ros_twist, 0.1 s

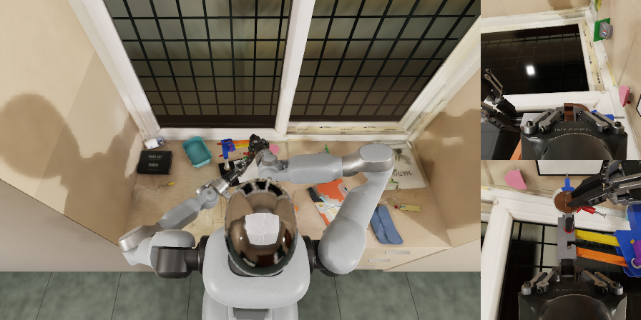R 571 -11 286, 86 21 -47, -24 97 -1, 20. L 525 -14 181, 69 -72 5, 8 1 -100, 16. Camera -151 26 1309, 50 2 -86, 0 -100 -2

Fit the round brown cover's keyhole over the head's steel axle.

right_twist: {linear: {x: 0.000, y: 0.000, z: 0.000}, angular: {x: 0.00, y: 0.00, z: 0.00}}
right_gripper: {position: 0.007}
left_twist: {linear: {x: -0.004, y: -0.007, z: -0.005}, angular: {x: -0.25, y: -0.07, z: -0.05}}
left_gripper: {position: 0.000}
